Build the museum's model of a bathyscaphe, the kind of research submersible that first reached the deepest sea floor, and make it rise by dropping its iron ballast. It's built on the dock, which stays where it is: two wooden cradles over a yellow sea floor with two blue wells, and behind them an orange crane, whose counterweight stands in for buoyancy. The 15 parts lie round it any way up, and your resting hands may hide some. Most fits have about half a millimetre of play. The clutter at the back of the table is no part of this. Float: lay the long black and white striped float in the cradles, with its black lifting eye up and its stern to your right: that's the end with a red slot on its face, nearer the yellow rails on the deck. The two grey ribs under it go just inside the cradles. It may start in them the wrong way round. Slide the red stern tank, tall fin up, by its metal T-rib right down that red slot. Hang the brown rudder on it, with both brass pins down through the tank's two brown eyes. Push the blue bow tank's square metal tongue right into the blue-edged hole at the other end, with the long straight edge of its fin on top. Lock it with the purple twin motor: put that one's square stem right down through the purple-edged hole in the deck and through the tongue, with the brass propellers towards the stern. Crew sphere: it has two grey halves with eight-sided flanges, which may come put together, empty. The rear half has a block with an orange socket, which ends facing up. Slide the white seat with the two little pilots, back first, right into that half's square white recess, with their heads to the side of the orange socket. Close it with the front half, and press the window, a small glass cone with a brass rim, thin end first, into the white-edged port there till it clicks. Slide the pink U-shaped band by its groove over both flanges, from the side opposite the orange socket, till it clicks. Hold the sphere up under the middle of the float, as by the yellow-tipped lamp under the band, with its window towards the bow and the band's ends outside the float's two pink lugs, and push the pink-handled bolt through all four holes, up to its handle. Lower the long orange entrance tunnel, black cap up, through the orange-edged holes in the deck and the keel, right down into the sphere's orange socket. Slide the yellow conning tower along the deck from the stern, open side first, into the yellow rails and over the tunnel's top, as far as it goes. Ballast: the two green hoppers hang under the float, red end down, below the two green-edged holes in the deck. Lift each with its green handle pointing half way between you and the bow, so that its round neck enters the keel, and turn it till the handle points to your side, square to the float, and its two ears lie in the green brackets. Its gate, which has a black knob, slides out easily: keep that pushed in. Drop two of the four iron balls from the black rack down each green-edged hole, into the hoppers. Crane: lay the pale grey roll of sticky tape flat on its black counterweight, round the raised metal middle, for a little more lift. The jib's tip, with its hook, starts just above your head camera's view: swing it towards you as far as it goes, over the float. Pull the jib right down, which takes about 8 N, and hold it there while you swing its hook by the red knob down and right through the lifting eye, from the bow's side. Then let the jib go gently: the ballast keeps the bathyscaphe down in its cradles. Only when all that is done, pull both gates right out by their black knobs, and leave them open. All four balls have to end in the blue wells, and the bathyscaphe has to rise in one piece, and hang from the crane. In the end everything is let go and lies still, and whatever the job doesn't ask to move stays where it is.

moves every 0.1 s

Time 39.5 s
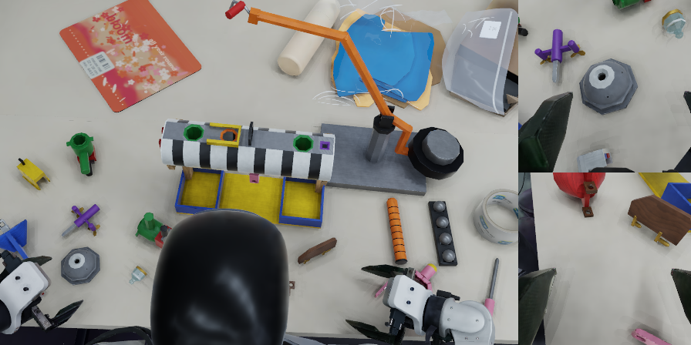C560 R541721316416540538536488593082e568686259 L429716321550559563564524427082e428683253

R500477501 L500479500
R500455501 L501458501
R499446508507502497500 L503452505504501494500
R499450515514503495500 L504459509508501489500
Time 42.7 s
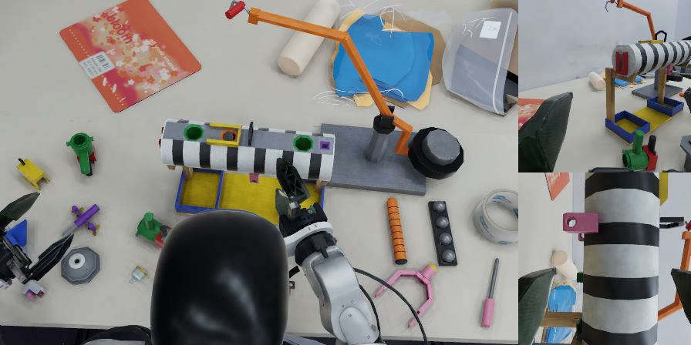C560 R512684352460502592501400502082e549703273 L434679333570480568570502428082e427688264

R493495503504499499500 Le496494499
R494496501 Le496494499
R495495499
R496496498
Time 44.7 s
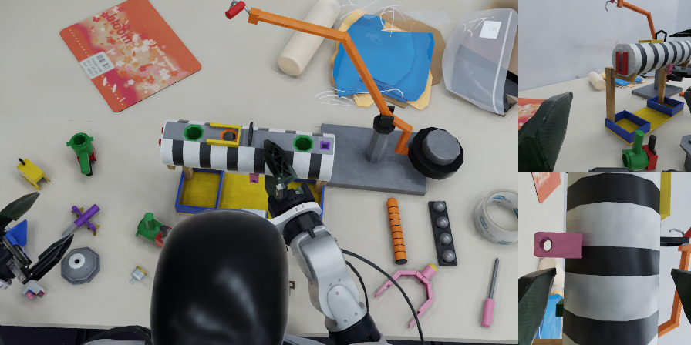C560 R507682359459498591499400498082e546703282 L434679333570480568570502428082e426687263

R498502510
R499503506
R499502506
R498500507
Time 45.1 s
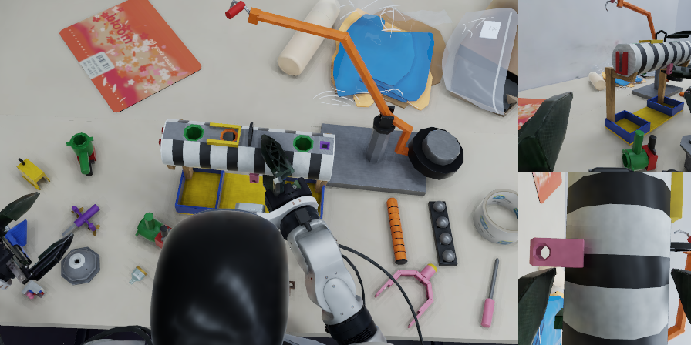C560 R506682361459499591499400499082e546703284 L434679333570480568570502428082e426687263

R498500508
R498500507
R499500505
R500500503
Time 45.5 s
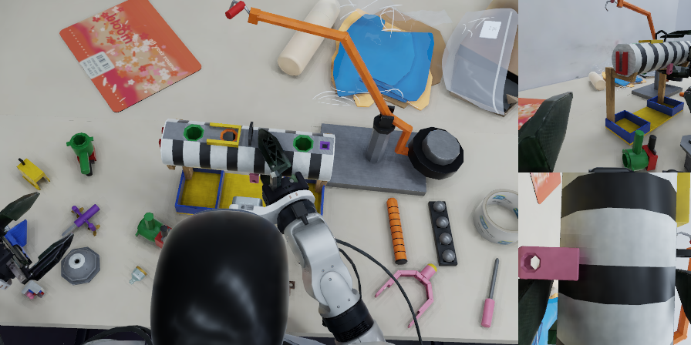C560 R505682364459499591499400499082e545702286 L434679333570480568570502428082e426687263

hold
hold
hold
R501499500500500501460
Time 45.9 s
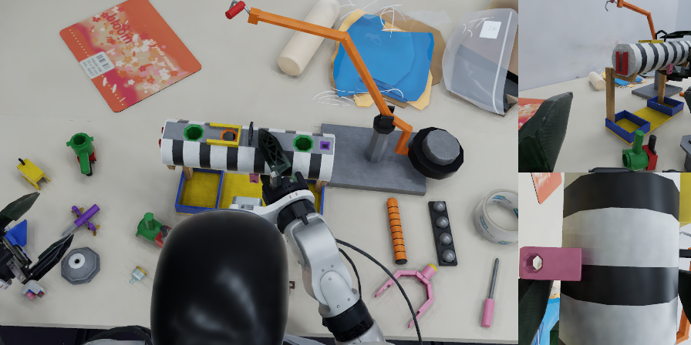C560 R505682364459499591499400499082e545702286 L434679333570480568570502428082e426687263

R501499500500500501460
R501500500500500501460
R501502500499500500460
R501502500499500500460
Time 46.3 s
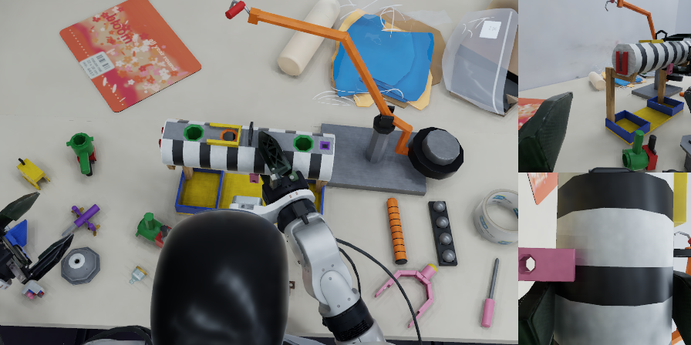C560 R505682364459498591500400498064e545702286 L434679333570480568570502428082e426687263

R501502500499501500460
R501502500
R501502500
hold
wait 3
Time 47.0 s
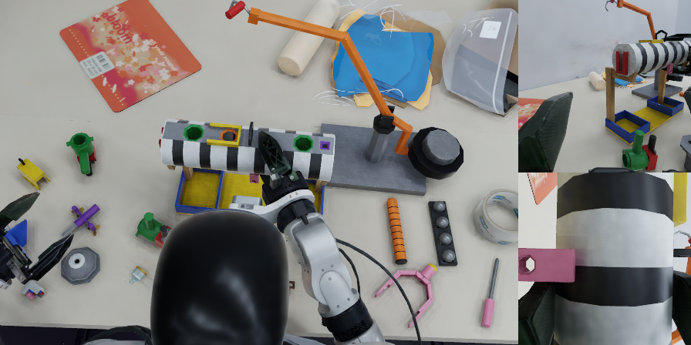C560 R505682364459498591500400498064e544702286 L434679333570480568570502428082e426687263

hold
R500497500
R500492500
R500486500
R500481500
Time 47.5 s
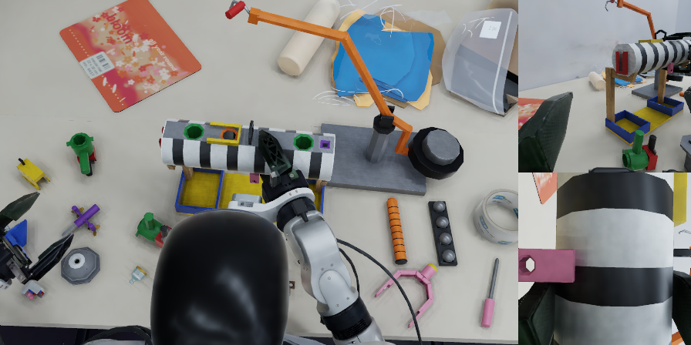C560 R505681364460502592500400502064e544702287 L434679333570480568570502428082e426687263

R498472498503496503490
R495464495504492507490
R491461492503487512490
R490462490502484514490
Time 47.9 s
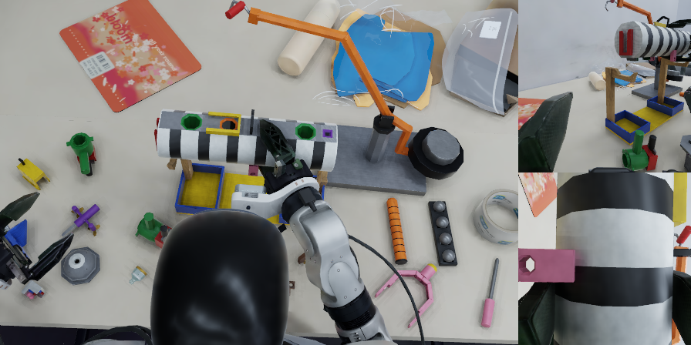C560 R504673363453500588508400505064e544701291 L434679333570480568570502428082e426687263

R489466489502483516490
R489468489502483517490
R490471490501484517490
R490473491502484518490
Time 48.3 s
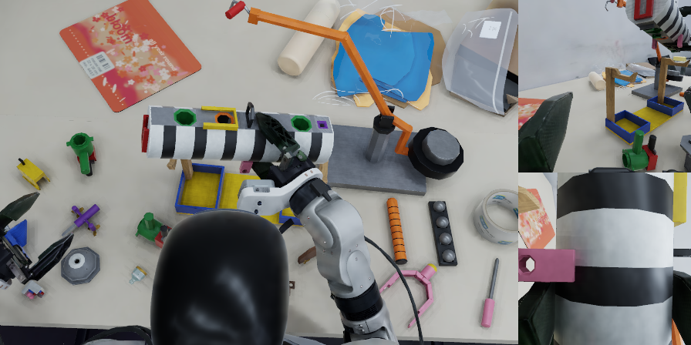C560 R501666360438493578526404512064e545700294 L434679333570480568570502428082e426687263

R491478491501484518490
R492480491501484519490
R493483491501484519490 Le497495499
R494486491501485519490 Le497494499
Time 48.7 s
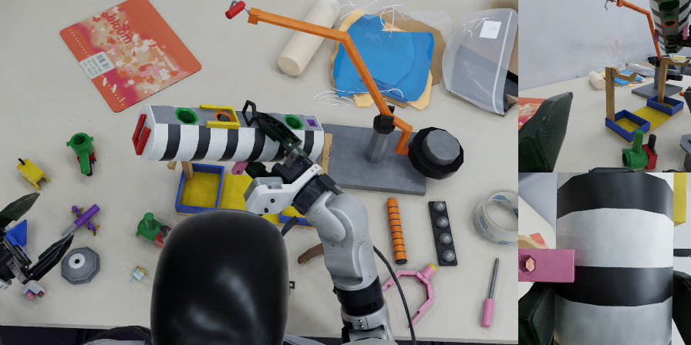C560 R498663358428482567542412522064e544700293 L434679332571480568570502428082e426686263

R494490491500485519490
R495492491500485519490
R496494490499485519490
R497496489498485520490
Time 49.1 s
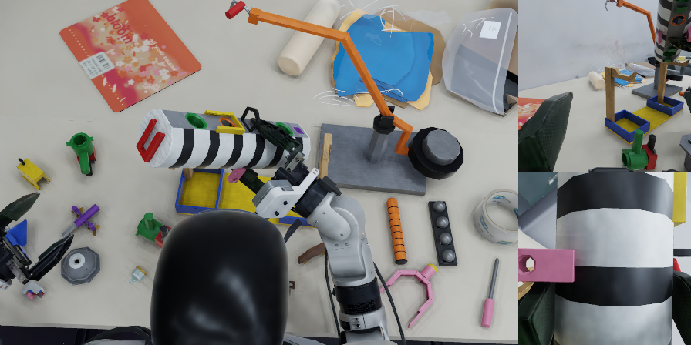C560 R496665355422471556554424536064e543701291 L434679332570480568570502428082e425685263

R497498488497485520490
R498499488496485519490
R498500486494485517490
R498500484493485516490
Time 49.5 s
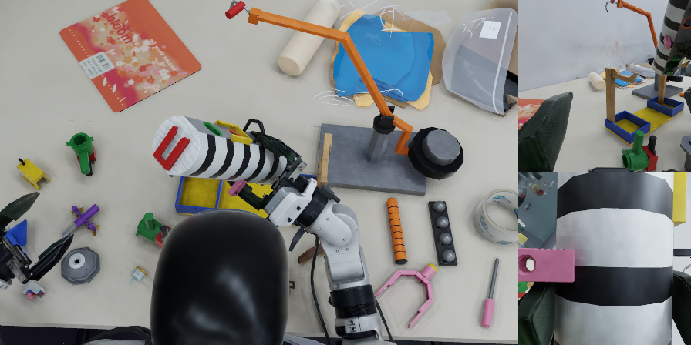C560 R495669351421462547560440553064e541702289 L434679333570480568570502428082e425685263

R499499484492486516490
R500499484491486515490
R500498483490486514490
R500497483488486513490
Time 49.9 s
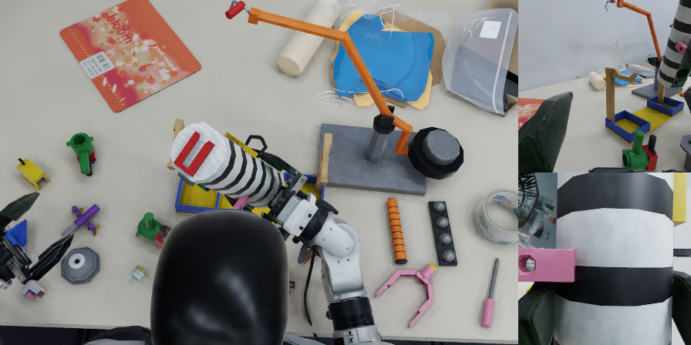C560 R494673346420457541558460571064e541704285 L434679333570480568570502428082e425685263

R501495483487487512490
R501492483487487512490
R502491484487487511490
R502490484487487511490
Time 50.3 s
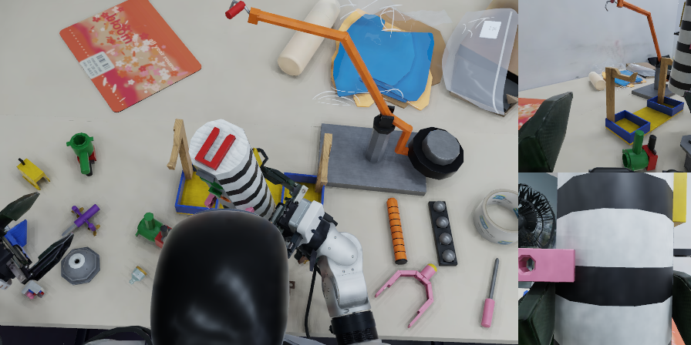C560 R495674340419456539550483585064e542704280 L434679333570480568570502428082e425685263

R503490485488489509490 L515496501498505497500e496493499
R502490487488490509490 L529492501495510495500e495491498
R502489490491492507490 L534489500496512494500
R503489490491492507490 L536489500495513492500
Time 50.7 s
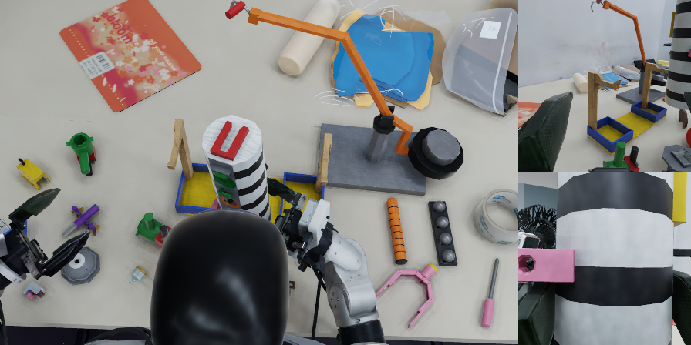C560 R495673336418456537541500591064e544704277 L441677333575480563564496423082e424683262

R504489490490492507490 L538489500494514492500
R504489492491494507490 L535489500494513493500
R504488492491494507490 L536488500494513493500
R505488492490493507490 L538488500494513492500
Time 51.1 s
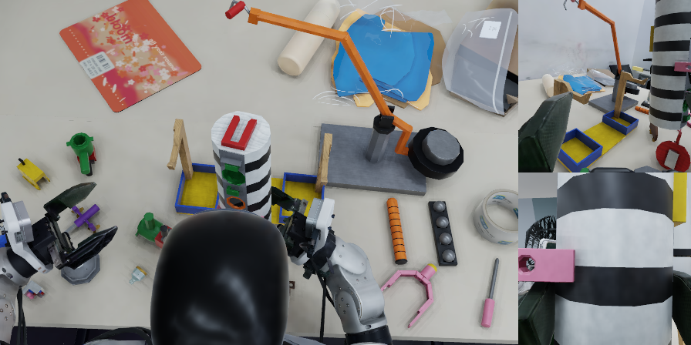C560 R496672333417457536532516593064e547703275 L453674333582478553551485415082e423682264

R505489493491494507490 L535489500495512493500
R505488493490494507490 L536489499494513493500
R506488493489494507490 L538489500493514493500
R506488493491494506490 L534490499494513493500
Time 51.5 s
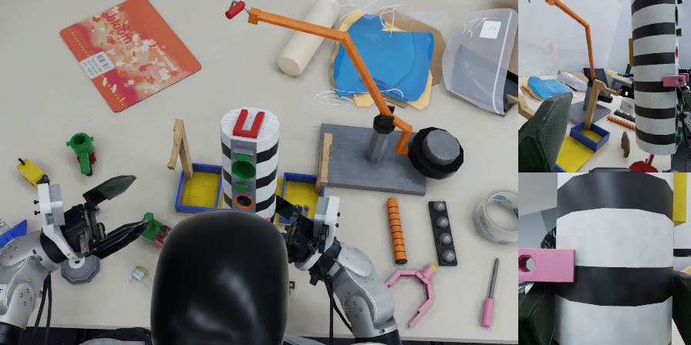C560 R498670330417457535522534592064e549703273 L467669333588473540534475409082e422682270

R506488494490494507490 L535491499493512493500
R507488494489493507490 L537490499493513492500
R506489495490494507490 L535490498494513493500
R504490497496497505490 L535491498493513493500
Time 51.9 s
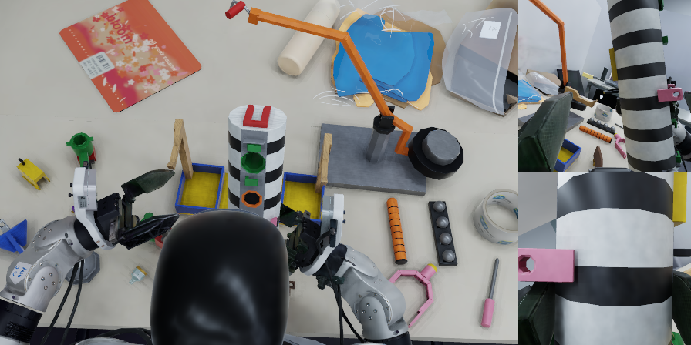C560 R499669328416457535512548587064e552702273 L478665333590469529518466408082e422683278

R503491499500500503490 L534492499493513493500
R503493501 L532492499494512494500
R503493501 L521496498495508496500
R503493501 L518497499496507497500
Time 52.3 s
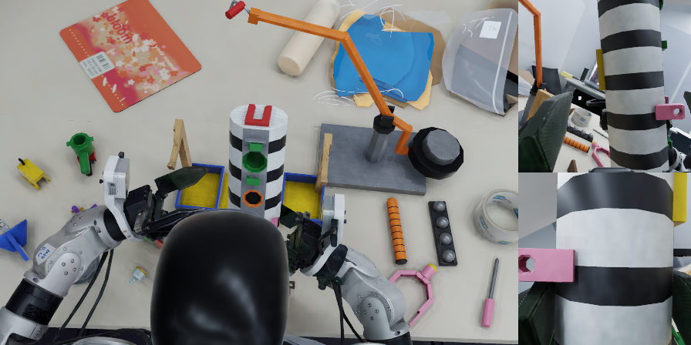C560 R499668328417457535511549587064e552702273 L488663333591465521505459409082e425685285

R503493501 L517495498497507496500
R502494501 L517494499498507496500
R501496501 L514496499498505497500
R500498501 L512495499498504498500
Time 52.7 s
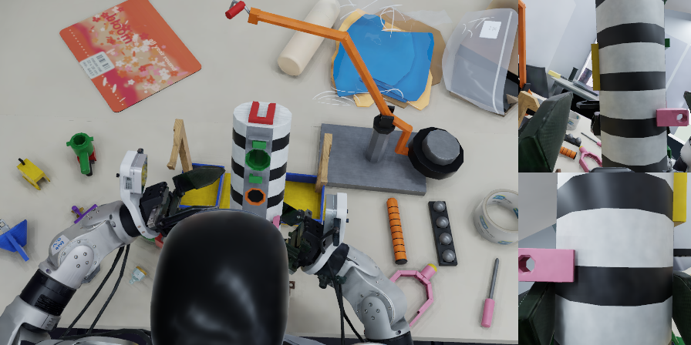C560 R500667328417456535511547587064e552702273 L492661333591462516498456410082e427687289

L510495499499504498500e510509508
L510494499499504498500e511510509
L509495500500504498500
L509496500501503499500
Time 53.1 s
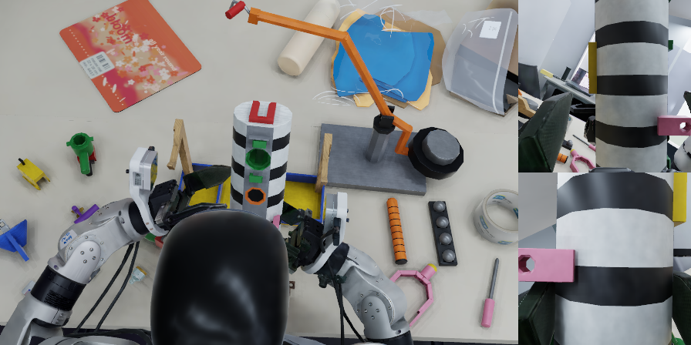C560 R500667328418455535512547587064e552702273 L495660333591461514493454412082e430690291

L507497499
L505498498
L503497498
L503497498
L503497498
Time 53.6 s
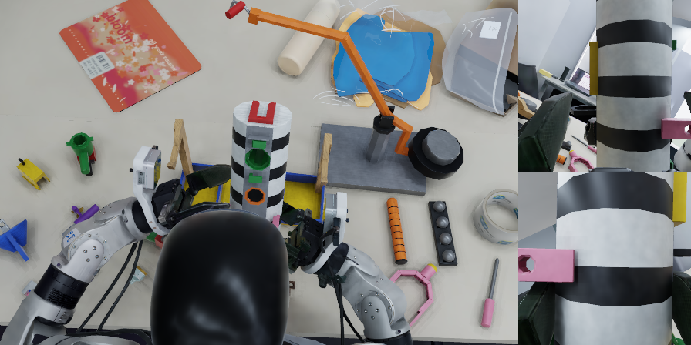C560 R500667328418455535511547588064e552702273 L496660333591460513492453412082e430690292

L503497498
L502498498
L501498499
L501499499
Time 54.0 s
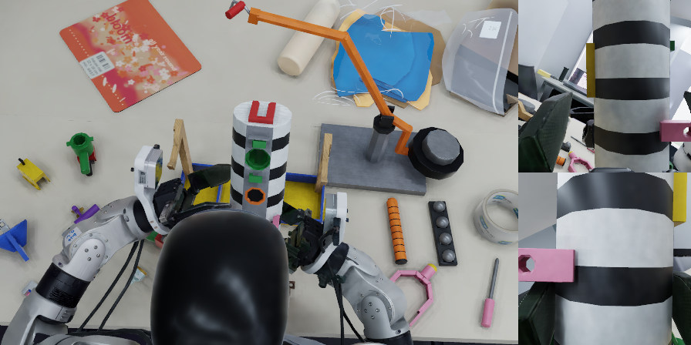C560 R500667328418455535511547587064e552702273 L497660333591460512492454411082e431690292

hold
hold
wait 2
L507497501
L514494502
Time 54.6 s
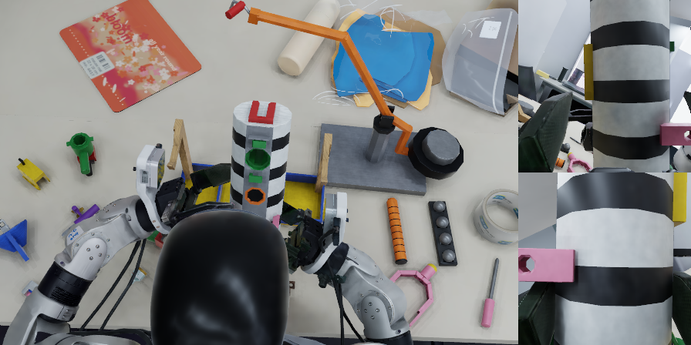C560 R500667328418455535511547587064e552702273 L498659333591460511491455411082e432690293

L518493502500501501500
L518494502
L513497502
L510498502
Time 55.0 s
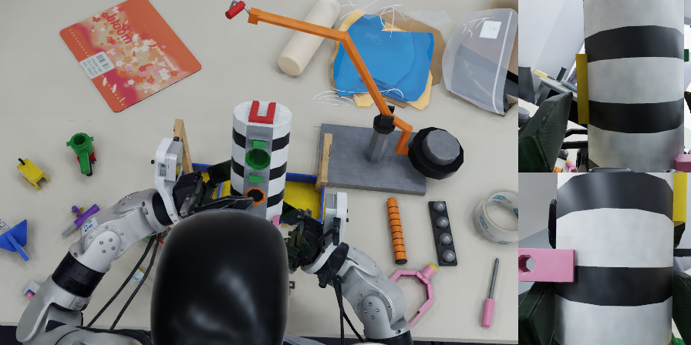C560 R500667328418455535511547587064e552702273 L504657334591460510491455411082e435691298

L509498502
L509497502
L505498501
L505498501e508505503
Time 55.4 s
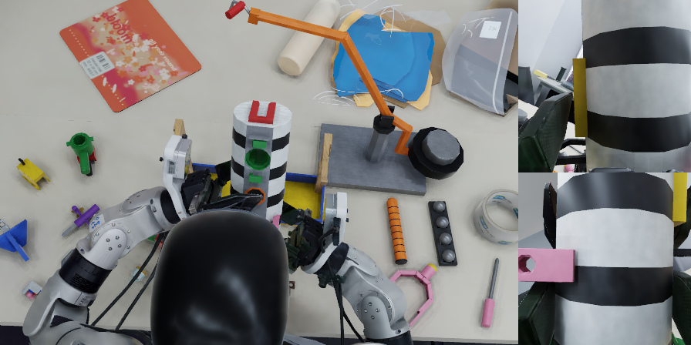C560 R500667328418455535511547587064e552702273 L506656334591460510491455411082e436691299

L506497501e509505504
L507497502
L505498503
L503499502
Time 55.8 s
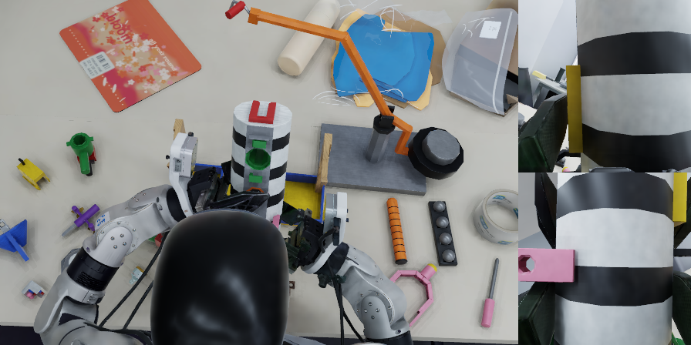C560 R500667328418455535512547588064e552702273 L508654334591460510490455411082e439692301

L502501502
L502501501
hold
hold
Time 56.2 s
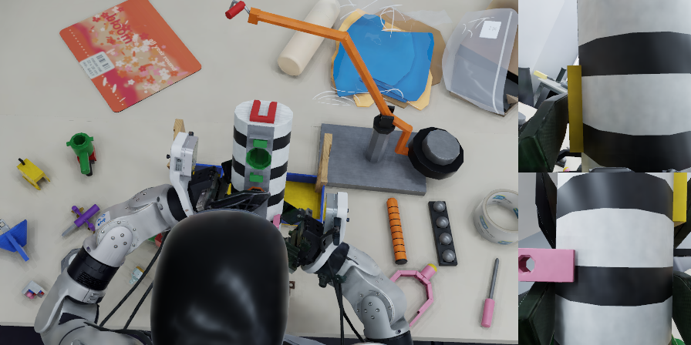C560 R500667328418455535512547587064e552702273 L508654334591460511491455411082e439692301

L501501500499500501460
L501501500499500501460
L501500499499501500460
L501500499500501500460
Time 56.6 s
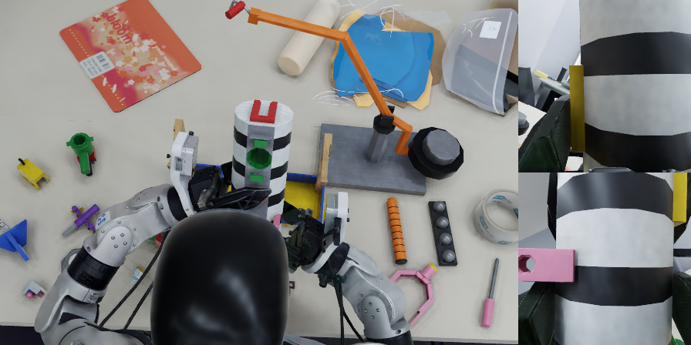C560 R500667328418455535512547588064e552702273 L509654335591461511491455411070e439692301

L501500499500501500460
L501501499
L500501499
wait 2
R499500499500499500515
R500500499500499500515
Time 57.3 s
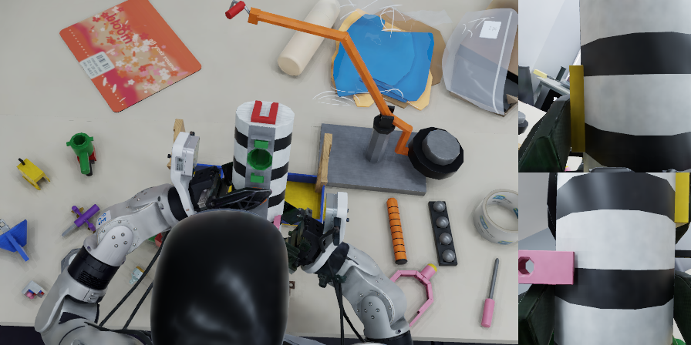C560 R500667328418455534511547588071e552702273 L509655334592462510491454412070e439692301

R500500499500499500513
L498496503
R502501501 L498496502
R502501501 L498497502
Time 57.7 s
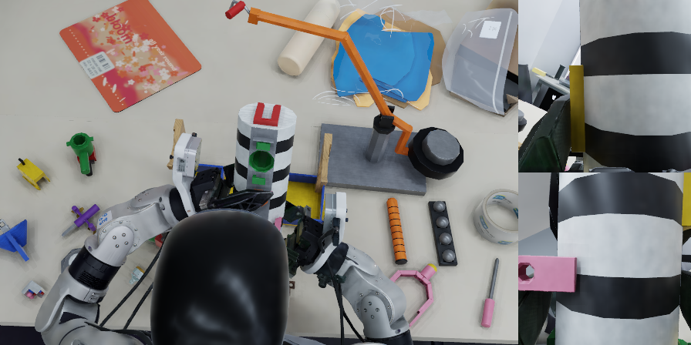C560 R499666328417455534510547588078e552702273 L509655334592461510490454412070e439692301

L498498501
hold
hold
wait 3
R508505497
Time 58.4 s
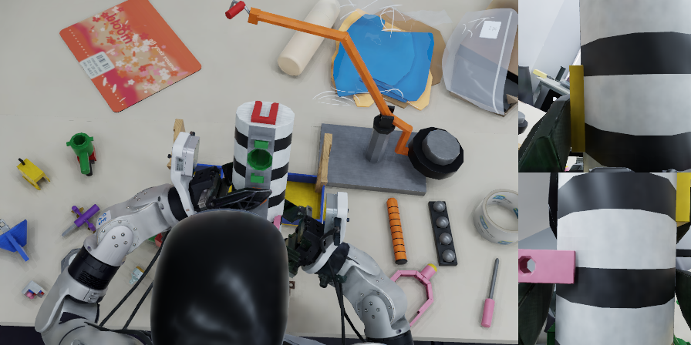C560 R500667328417455534511547588078e552701273 L509655334591461510491455411070e439692301

R517509493
R527513491
R531514490
R536511493503505496500
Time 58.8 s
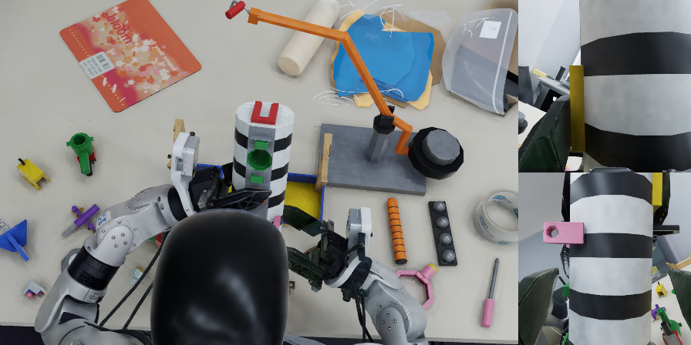C560 R509672324417456535511548587078e556699266 L509655334591461510491455411070e439692301

R539508497505510492500
R531504499506509493500
R532503501507510492500 L500501502506498501490
R536505503507512489500 L500502504513496501490
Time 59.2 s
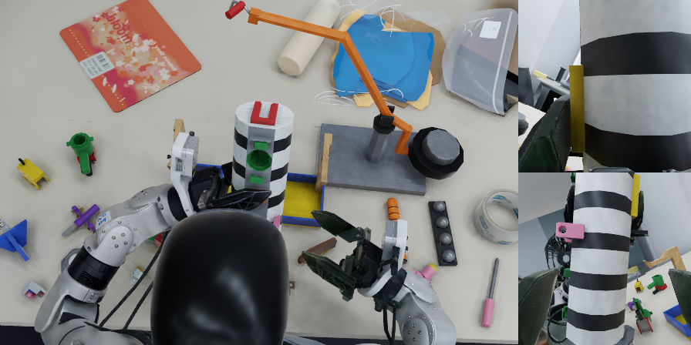C560 R521674324418460541525541588078e559696261 L508655334591460510492458410070e439692301

R531504503505511490500 L500503504514496501490
R532504503506512490500 L501503505515496501490
R536504503507513489500 L501503505517496501490
R532504503506512490500 L501503505514497501490
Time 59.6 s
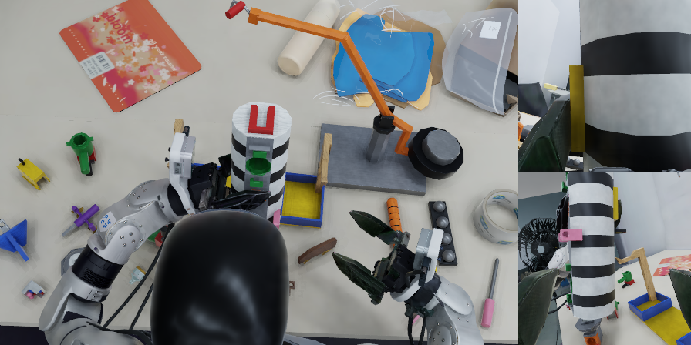C560 R532676324420466550541531586078e561693258 L508656336591459507496475403070e440693301

R534504503506512489500 L502503504515496502490
R537505503506513488500 L502503504516496502490
R533505503505512489500 L502502503514496502490
R534504502506512489500 L502502504515496502490
